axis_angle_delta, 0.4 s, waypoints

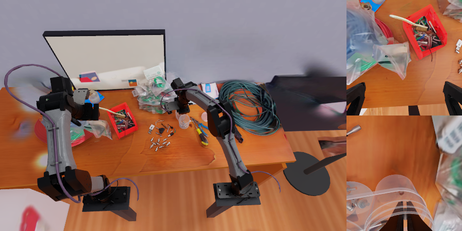R 451 -61 48, 16 9 -98, 96 22 17, 4. L 272 359 297, 44 0 -90, 0 -100 0, 90. Camera -199 16 977, 56 -3 -83, -4 -100 1

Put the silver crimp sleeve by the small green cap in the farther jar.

right position: 0.0 0.0 0.1; rotation: 0.50 -0.87 0.01 0.1; gripper: 1.9
left position: 0.0 0.0 0.0
